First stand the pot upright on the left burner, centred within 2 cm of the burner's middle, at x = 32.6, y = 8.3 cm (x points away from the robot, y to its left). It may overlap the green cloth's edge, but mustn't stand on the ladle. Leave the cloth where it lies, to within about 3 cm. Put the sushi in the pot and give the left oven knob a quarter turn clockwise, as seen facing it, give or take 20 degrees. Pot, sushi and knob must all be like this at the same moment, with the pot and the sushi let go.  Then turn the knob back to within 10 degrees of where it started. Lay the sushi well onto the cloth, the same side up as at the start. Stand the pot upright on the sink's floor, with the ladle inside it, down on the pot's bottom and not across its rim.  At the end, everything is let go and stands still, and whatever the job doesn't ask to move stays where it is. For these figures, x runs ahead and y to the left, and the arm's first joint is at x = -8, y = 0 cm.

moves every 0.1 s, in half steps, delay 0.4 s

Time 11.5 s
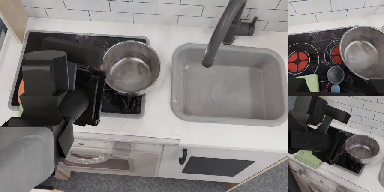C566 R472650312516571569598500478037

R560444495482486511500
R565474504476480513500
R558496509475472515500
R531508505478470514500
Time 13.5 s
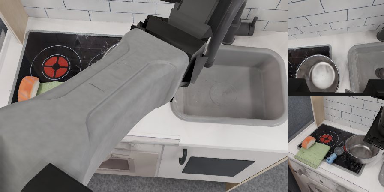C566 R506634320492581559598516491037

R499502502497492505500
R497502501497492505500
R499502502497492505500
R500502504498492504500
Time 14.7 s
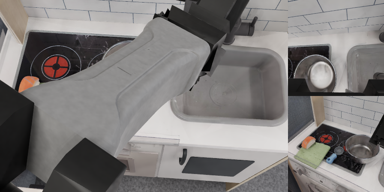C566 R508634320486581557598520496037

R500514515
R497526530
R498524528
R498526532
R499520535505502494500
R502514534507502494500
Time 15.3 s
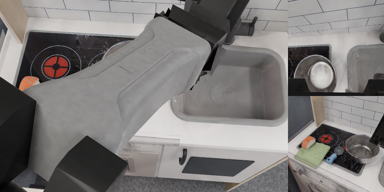C566 R508636321485582556598521495037

R503518528507504494500
R505516522505506494500
R504518520505506494500
R502518514504506495500
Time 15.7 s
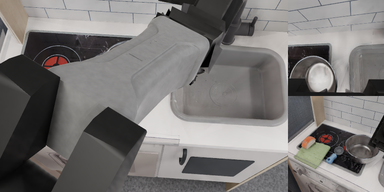C566 R506641323483582554597522497037

R500522509502506496500
R497526505501506498500
R495532502
R493536501
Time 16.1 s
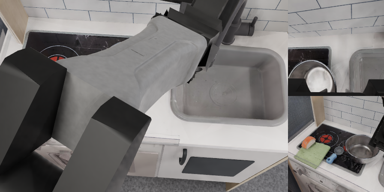C566 R507642326484581556598521498037

R492532498
R493526497
R493520497
R494518495
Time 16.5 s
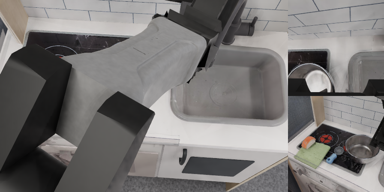C566 R507644327484581557598521498037

R492518494
R492518494
R494514495
R500504500
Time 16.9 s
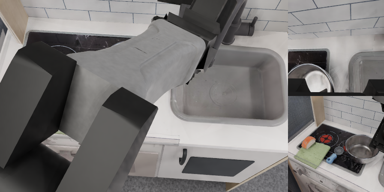C566 R507644327485580557598520498037

R505498504
R505498503
hold
hold
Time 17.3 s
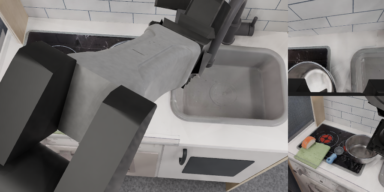C566 R506647326485581556598521496037

hold
hold
R499500497498500499463
R499500497498500499463
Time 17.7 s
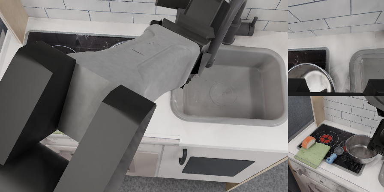C566 R506647327486581557598520495037

R499500497498500499478
hold
hold
hold
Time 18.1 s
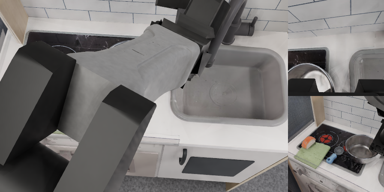C566 R507647327487581557598520495004

R498476499
R498454499
R494432499
R490408502
R464410507505498498496
R439418509510498498496
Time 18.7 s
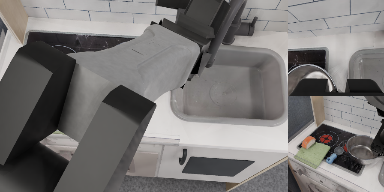C566 R506647326487582556598520495004

R416436505509500500496
R404462502
R409480506
R415482516504506500496
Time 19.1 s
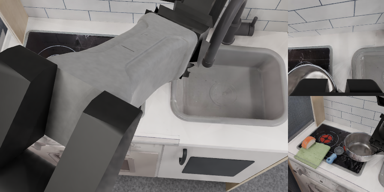C566 R500638326487582555598518496004

R448476522509508500496
R452468537512508497496
R450464550514510498496
R440464558514508498496
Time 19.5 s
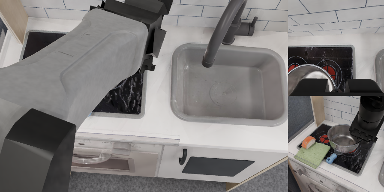C566 R486639325484585551598520498004

R449464553515506500496
R460480557515506500496
R473494558515508500496
R477504558515508500496
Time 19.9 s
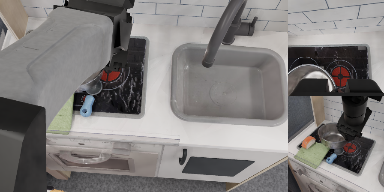C566 R474639327485585550598518498004

R483500550513506501496
R490504541513504501496
R499506535513504501496
R503512532513502501496
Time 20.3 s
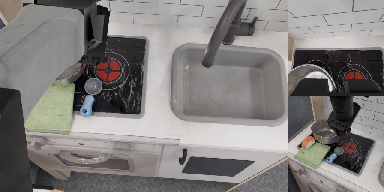C566 R468641331487585551598517496004

R500516524510502502496
R500520515505502503496
R500514513
R500514515
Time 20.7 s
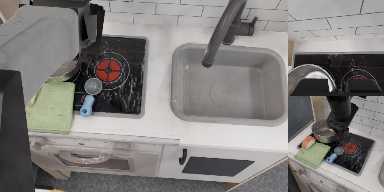C566 R468642334487583554598517496004

R500514515505502503496
R499518513505502503496
R499516511
R499510513
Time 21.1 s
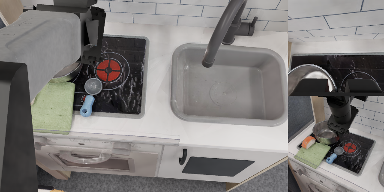C566 R468645334488583555598517496004

R499508511
R498508508
R498508508
R498506508
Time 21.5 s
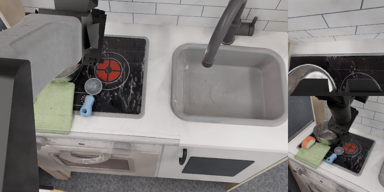C566 R468646334488582555598518496004

R498504508
R500504504
hold
hold
